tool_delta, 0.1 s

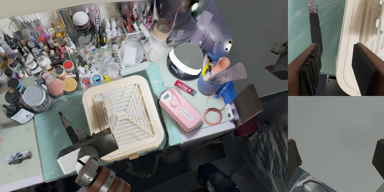R 421 916 398, -12 95 28, 52 -18 84, 72. L -158 893 133, -16 92 36, 90 -1 44, 32. Camera 1021, 0 96 29, 100 0 0

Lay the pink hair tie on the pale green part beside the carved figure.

R500500500 L485561493487503528499
